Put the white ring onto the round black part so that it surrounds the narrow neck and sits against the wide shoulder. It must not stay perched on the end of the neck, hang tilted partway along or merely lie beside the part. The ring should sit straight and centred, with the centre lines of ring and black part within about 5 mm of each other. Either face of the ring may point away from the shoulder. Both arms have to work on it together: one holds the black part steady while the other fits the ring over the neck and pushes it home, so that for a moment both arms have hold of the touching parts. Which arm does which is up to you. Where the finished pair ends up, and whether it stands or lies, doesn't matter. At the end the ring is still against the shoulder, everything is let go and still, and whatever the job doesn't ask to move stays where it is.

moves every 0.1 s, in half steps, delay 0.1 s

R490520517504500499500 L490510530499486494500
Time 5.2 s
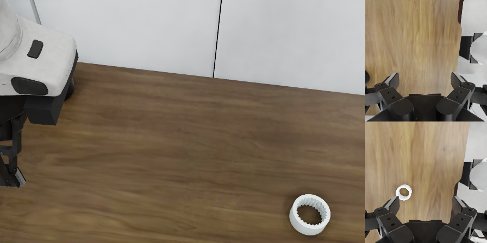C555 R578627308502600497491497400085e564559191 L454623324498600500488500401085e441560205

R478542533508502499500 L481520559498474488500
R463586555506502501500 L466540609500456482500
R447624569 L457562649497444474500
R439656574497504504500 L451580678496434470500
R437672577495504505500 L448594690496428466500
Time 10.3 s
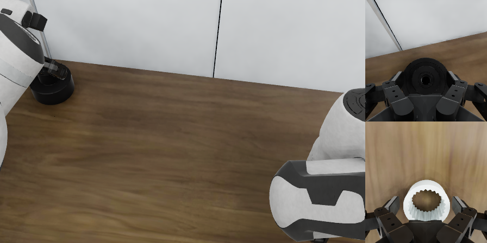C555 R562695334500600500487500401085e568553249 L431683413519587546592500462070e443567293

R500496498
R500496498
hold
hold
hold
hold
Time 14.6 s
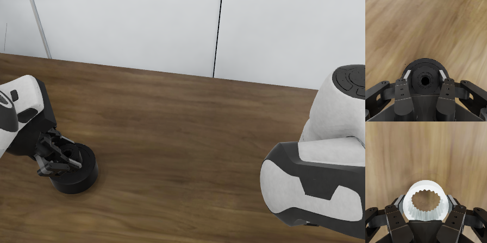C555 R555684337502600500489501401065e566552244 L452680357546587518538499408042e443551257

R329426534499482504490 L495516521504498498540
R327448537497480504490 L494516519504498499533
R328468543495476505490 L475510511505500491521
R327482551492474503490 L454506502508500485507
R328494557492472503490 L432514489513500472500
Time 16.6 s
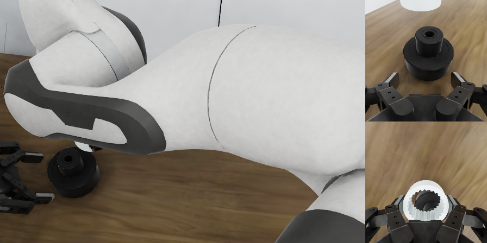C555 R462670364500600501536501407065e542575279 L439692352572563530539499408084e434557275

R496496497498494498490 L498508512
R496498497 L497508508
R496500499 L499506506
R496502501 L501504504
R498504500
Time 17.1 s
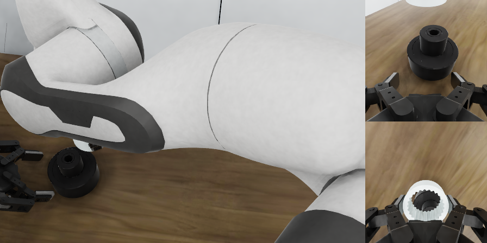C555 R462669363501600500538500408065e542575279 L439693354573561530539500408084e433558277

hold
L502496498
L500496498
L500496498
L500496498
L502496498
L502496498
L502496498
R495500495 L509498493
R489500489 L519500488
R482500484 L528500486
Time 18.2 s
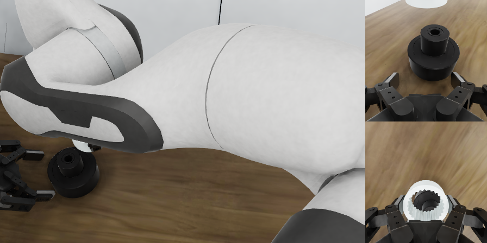C555 R461670363501600500539500408065e541575279 L439693354573561530539499408084e433558278

R477502481 L534500485
R475504479 L533498490
R475506479 L529496494
R477508481500506500490 L524496497501500506500
R480510482500506500490 L522496497501500506500
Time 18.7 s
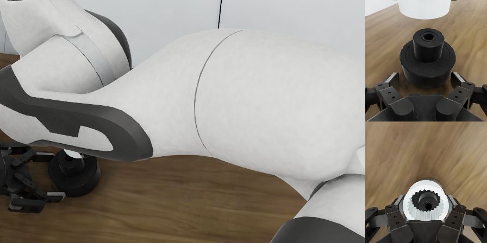C555 R457670360501600500541500409065e540575279 L444694354575559530538499408084e434558278

R482512486500506500490 L520496497499500506500
R484512488500506502490 L518496496499498506500
R485514490500508502490 L514496496499498506500
R487514492500508502490 L511494494499498506500
R489514495502506502490 L509494495499498506500
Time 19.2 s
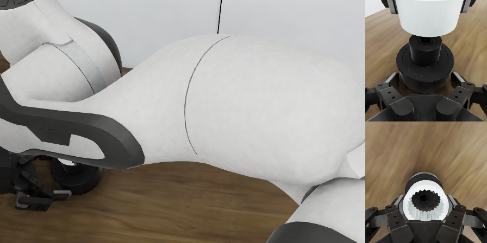C555 R454671357501600499541499409065e539576278 L447694355575560530538499407084e434558278

R490516497502506502490 L507494493499498506500
R492514499502506502490 L507494493
R494514499502506502490 L507494493
R494510501502506502490 L507496493
R494508501502506502490 L505494493
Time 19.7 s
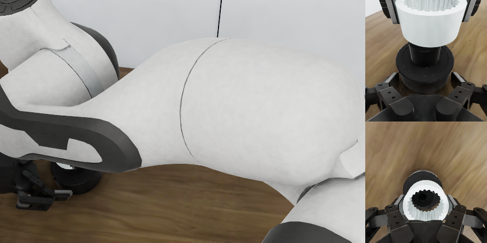C555 R454673356501600499541499409065e538576279 L447694355574561530538500407084e435558277

R496506501502508502490 L503494494498498502494
R496504502502508502490 L499496496498498500494
R496504501502506502490 L498498498500498500495
R498504500 L496500501
R500504498 L496500502
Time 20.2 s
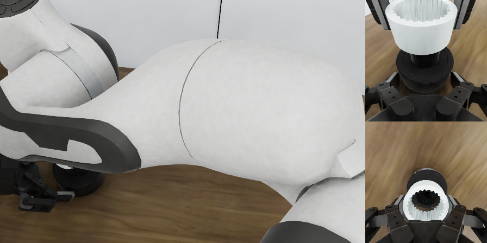C555 R453673357500600500539500408065e538577279 L448693354572562530539500408082e436557275

R502502498 L499500504
R504502498 L501500504
L501500504
hold
R504498499
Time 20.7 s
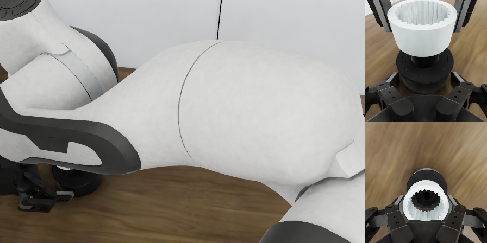C555 R453674356500600500538500408065e538577279 L448693354572562531539500408082e436557275

R502496500
R502496500
R502496500
R502496500
R502496500
R502496500
R502496500
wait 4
R504502498
hold
hold
hold
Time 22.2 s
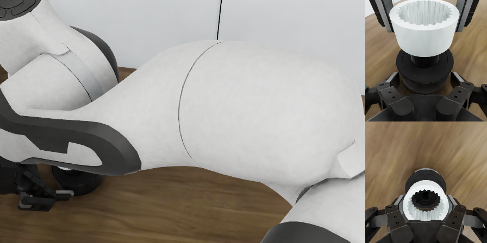C555 R453674356500600500538500408065e538576279 L448693354572562531539500408082e436557275

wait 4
R500504500
R500506500
R500510500
R500512502
R498514502
R497514504
R497514504
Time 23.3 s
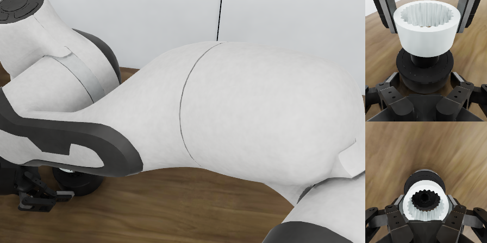C555 R454675356501600500538499408065e538576279 L448693354572562530539500408082e436557275

R497516506
R497516506
R495516507
R495516507
R495514507
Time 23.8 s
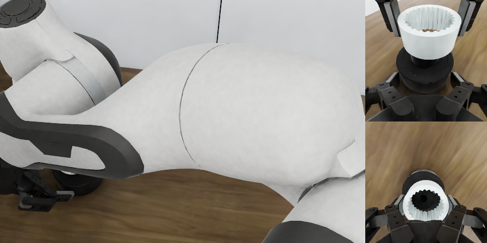C555 R454676355501600500538499408065e538576279 L448693354573562530539500408082e436557276

R495514507
R495514507
R495514507
R495514507
R495514507
R495514507
R497512504
R498508502
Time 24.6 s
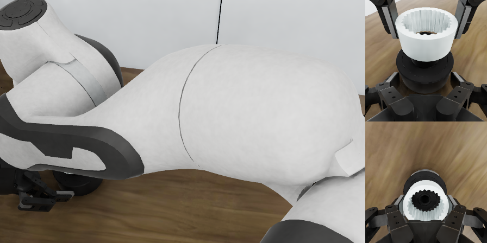C555 R453678356500600500538500408065e538577279 L448693354573562530539500408082e436557276

hold
R496490502
R496488502
R498488500
R498492498
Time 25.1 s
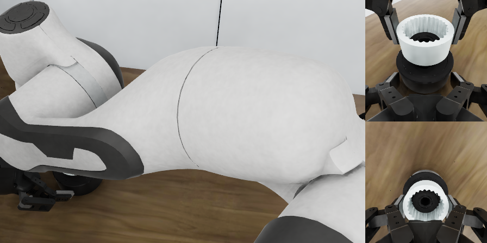C555 R453679357500600500538500408065e538578280 L448693354573562531539500408082e436557276

R500494498
R500496498
hold
hold
hold
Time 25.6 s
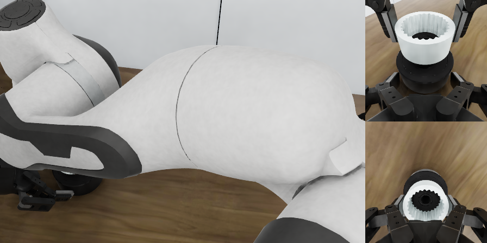C555 R453678356500600500538500408065e537578280 L448693354573562531539500408082e436557276

hold
R502508500 L502500500498500500490
R500514500
R500524498
R498532498
R498538498
R496538501
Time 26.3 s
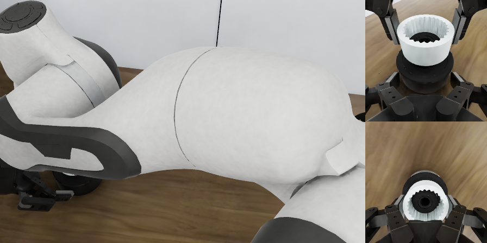C555 R453680356501600500538499408065e537578280 L448693354573562531539500408082e436557276

R496534502
R496528502
R496520502
R496512502
R496510501
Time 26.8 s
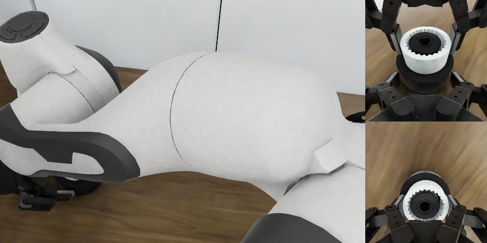C555 R453684356501600499538499408065e536580281 L448693354573562530539500408082e436557276

R496510501
R496510501
R498510498
R500510498
R499510496
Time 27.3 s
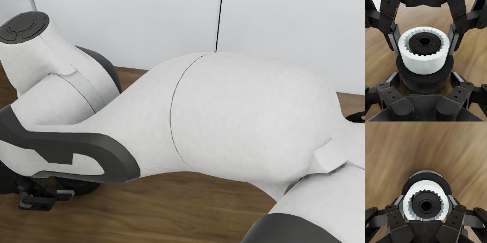C555 R453684357501600500538500408065e536580281 L448693354573562531539500408082e436557276

R499510496
R501510496
R501510496
R501508496
R501508496
R501504496498500500520 L500500498500502500514
R501500496498500500520 L500500500
R501478496498500500520 L485496494
R502454498498500500514 L470494488
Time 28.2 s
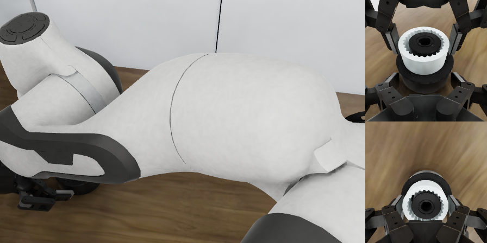C555 R453684357501600500538500408077e536580281 L448693354572562530539500408084e436557276

R506408501 L449474480
R513370504 L432454473
R525360505 L436436474
R535368504 L449424476503496496500
R528408496492498503500 L473436481503496496500
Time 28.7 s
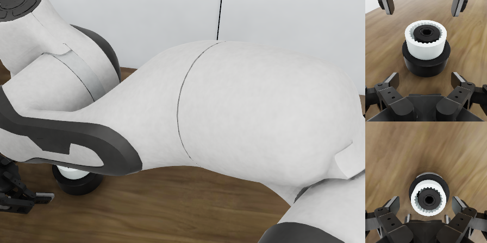C555 R455672359502600504537503407085e538576279 L438690352572564528537499407085e434556273

R517446490491496505500 L492454485503498496500
R506474485489496506500 L504474483
R500486482489494506500 L508488481
R499486480489494506500 L508492481
R498484482489494506500 L506492481
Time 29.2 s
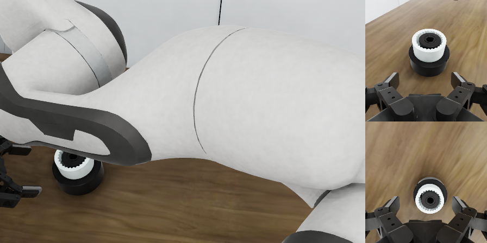C555 R458665361502600504537503407085e540573276 L436684352572563530538500408085e434555268

R500484486490496503500 L504490485
R503484492494498503500 L501490490
R502486498 L497490494
R500490500 L498492496
R498494500
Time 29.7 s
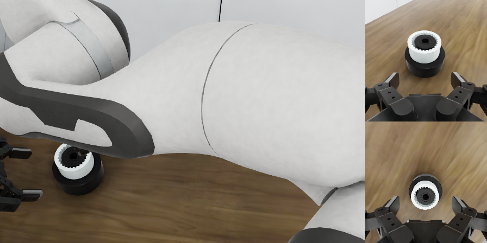C555 R458663359500600500538500408085e541573276 L436683350573562530539499408085e434554266

hold
L500504502
L500506502
L500506502
L500506502
L500506502
L500504502
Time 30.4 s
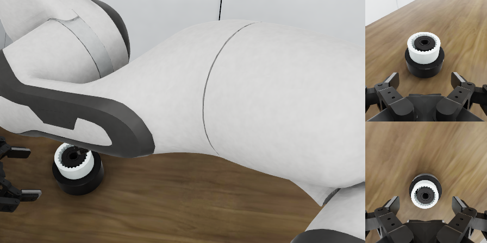C555 R457662358500600500539500408085e541572276 L436683349573562530539500408085e434554265

L500504502
L500504502
L500504502
L500504502
L500504502
L500504502
L500504502
L500504502
L500504502
L500504502
L500504502
L499502504
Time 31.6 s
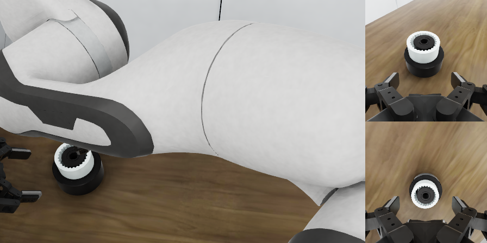C555 R457662358500600500539500408085e541573276 L436683349573562530538499408085e434554266

done
